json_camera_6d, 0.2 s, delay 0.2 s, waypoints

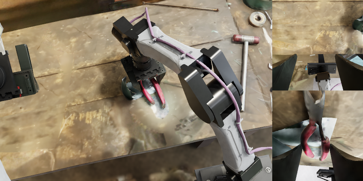R 40 -22 897, 7 36 93, 92 -39 8, 63. L -270 -4 610, -2 -14 99, 98 -19 -1, 87. Camera 856, -7 -35 -93
{"right": {"position": [0.040, -0.022, 0.897], "rotation": [-0.394, -0.848, 0.354, 0.916, -0.392, 0.082], "gripper": 0.063}, "left": {"position": [-0.270, -0.004, 0.610], "rotation": [-0.193, -0.971, -0.141, 0.981, -0.194, -0.008], "gripper": 0.087}}

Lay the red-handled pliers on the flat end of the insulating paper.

{"right": {"position": [0.040, -0.020, 0.900], "rotation": [-0.386, -0.844, 0.372, 0.918, -0.389, 0.071], "gripper": 0.027}, "left": {"position": [-0.270, -0.004, 0.610], "rotation": [-0.193, -0.971, -0.142, 0.981, -0.194, -0.008], "gripper": 0.087}}
